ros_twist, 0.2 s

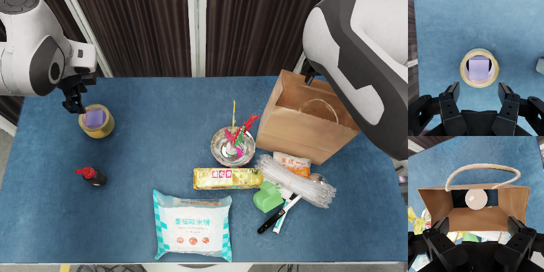R 560 -278 307, 1 0 -100, -30 -95 0, 85. L 591 335 161, -2 5 -100, -99 -15 1, 58. Camera 199 -23 872, 38 3 -92, 4 -100 -1

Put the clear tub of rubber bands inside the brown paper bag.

finished: true
